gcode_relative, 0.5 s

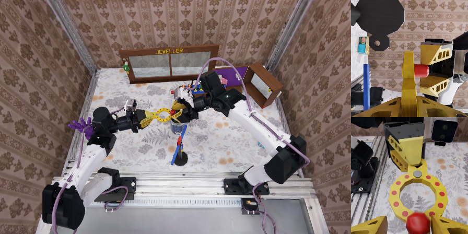R 223 14 305, -7 89 -44, 100 6 -3, 35. L 222 114 276, 29 -96 -1, 6 0 100, 10. Camera -172 -22 947, 50 4 -86, 2 -100 -4

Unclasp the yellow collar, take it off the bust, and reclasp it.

T1 G91 G1 X2.3 Y-12.5 Z10.3 A-0.5 B-0.1 C-0.3 S35.9
T2 G91 G1 X-0.3 Y-0.6 Z-0.3 A0.0 B0.0 C-0.2 S0.0
